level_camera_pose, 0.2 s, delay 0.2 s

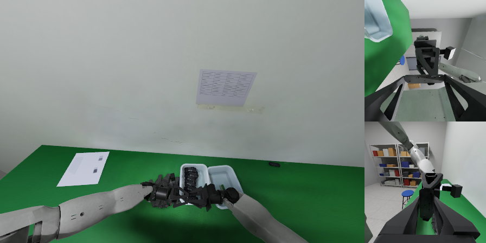R 44 654 210, -99 -10 -6, -6 0 100, 29. L 30 670 213, 98 -3 -17, -3 -100 -1, 85. Base. Camera 985, 1 65 76, 100 -2 0
R511664303401490494494500600029 L508668303598497483497400499085 B500500500

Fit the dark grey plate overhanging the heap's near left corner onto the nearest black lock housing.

R511664303401490494494500600055 L508668303598497483497400499078
